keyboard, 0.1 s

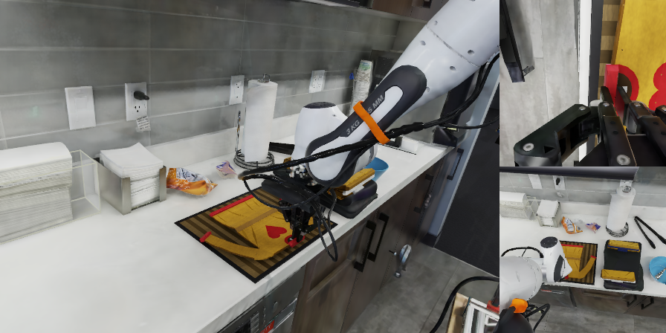R 178 504 726, 3 100 0, -73 2 68, 11. Camera 538, 4 41 91, 99 -11 0

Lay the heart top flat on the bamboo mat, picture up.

> z16
